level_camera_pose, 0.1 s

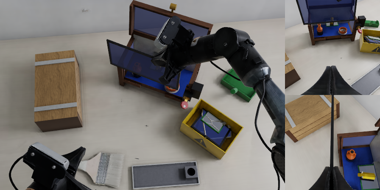R 38 699 449, -66 71 26, 44 7 90, 4. L -134 670 195, 42 47 77, 87 3 -49, 0. Camera 950, 0 89 45, 100 0 0
R509675362434571526544507590004 L467668299542547577587503451000

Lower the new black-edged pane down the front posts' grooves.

R516671364432567528539501592000
